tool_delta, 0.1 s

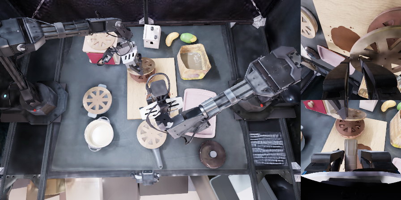R 15 722 253, -22 66 72, 96 -1 29, 24. L -43 751 375, 33 84 -44, -5 48 88, 16. Camera 874, 0 95 32, 100 1 0

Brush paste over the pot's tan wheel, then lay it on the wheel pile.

R500500500500500500476 L508511509483503511484
